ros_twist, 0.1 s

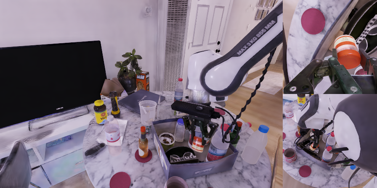R 408 169 174, -20 14 -97, 97 -8 -22, 42. Camera 280 617 600, 63 -63 -46, -71 -70 -2

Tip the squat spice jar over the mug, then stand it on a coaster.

twist: {linear: {x: -0.020, y: 0.172, z: 0.041}, angular: {x: 1.01, y: 0.49, z: 0.49}}
gripper: {position: 0.002}
